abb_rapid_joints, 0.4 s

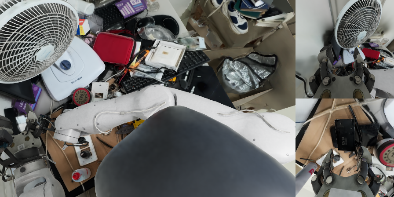R joints -8 -113 -24 -39 14 25 47, 453 193 53, 27 21 -94, 61 -79 -1, 75. L joints 83 -64 -91 -138 61 7 -43, 474 210 413, 96 -26 -4, -26 -97 0, 60. Camera 166 -6 1009, 18 -15 -97, -63 -78 0
T_ROB_R: MoveAbsJ [-7.5,-112.7,-23.6,-38.7,13.7,25.5,46.7], vmax, fine, tool0;
T_ROB_R: g_MoveTo 75.2;
T_ROB_L: MoveAbsJ [82.9,-64.2,-91.0,-138.3,60.5,7.4,-42.9], vmax, fine, tool0;
T_ROB_L: g_MoveTo 60.3;

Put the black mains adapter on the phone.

T_ROB_R: MoveAbsJ [3.5,-102.4,-19.3,-61.1,16.2,35.0,49.1], vmax, fine, tool0;
T_ROB_R: g_MoveTo 75.8;
T_ROB_L: g_MoveTo 61.9;
